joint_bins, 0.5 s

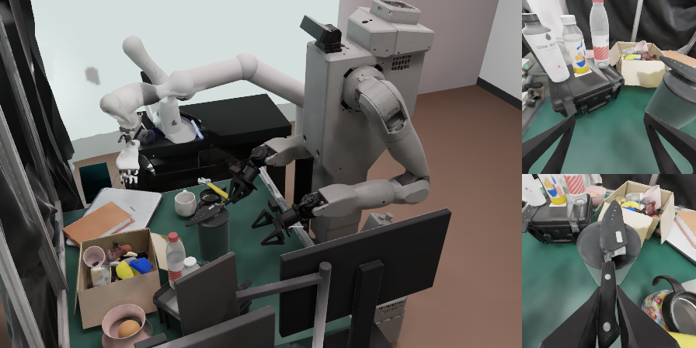R joints 16 -7 22 120 5 -46 8, 462 -1 201, 73 40 -56, 49 -87 0, 21. L joints -32 3 3 -127 4 26 1, 439 256 227, 94 2 -35, 2 -100 1, 89. Camera 873 1507 1388, -27 -78 -56, -94 33 0

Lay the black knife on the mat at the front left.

128 131 130 134 134 123 131 0 128 128 128 128 128 128 128 253
